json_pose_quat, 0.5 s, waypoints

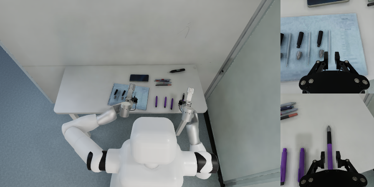R 496 -279 74, 74 -18 -64, -23 -97 0, 24. L 507 108 94, 75 -14 -64, -18 -98 0, 14. Camera -152 49 1179, 54 0 -84, 2 -100 1
{"right": {"position": [0.496, -0.279, 0.074], "rotation": [0.050, 0.901, -0.103, 0.419], "gripper": 0.024}, "left": {"position": [0.507, 0.108, 0.094], "rotation": [0.040, 0.903, -0.081, 0.421], "gripper": 0.014}}

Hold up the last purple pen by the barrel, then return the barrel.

{"right": {"rotation": [0.050, 0.901, -0.102, 0.419]}, "left": {"position": [0.508, 0.109, 0.097], "rotation": [0.039, 0.902, -0.081, 0.423]}}
